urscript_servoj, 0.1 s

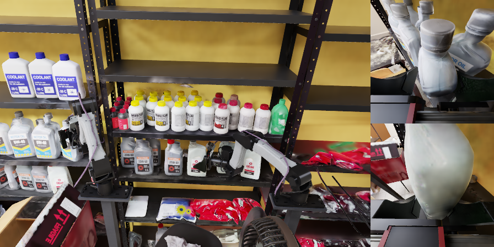R joints 34 173 91 78 -39 -1, 419 11 73, 30 95 -6, 95 -30 -3, 60. L joints 35 123 37 81 -19 -2, 357 714 251, 58 81 -8, 81 -59 0, 87. Camera -806 45 986, 88 3 -47, 4 -100 2
servoj([0.5949, 3.0244, 1.5844, 1.3679, -0.6739, -0.0174]) # right
rq_move(80) # right
servoj([0.6026, 2.1511, 0.6478, 1.4176, -0.3400, -0.0278]) # left
rq_move(0) # left

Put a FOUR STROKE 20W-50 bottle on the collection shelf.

servoj([0.5928, 3.0245, 1.5882, 1.3713, -0.6789, -0.0220]) # right
rq_move(195) # right
servoj([0.6106, 2.1619, 0.6459, 1.4167, -0.3279, -0.0308]) # left
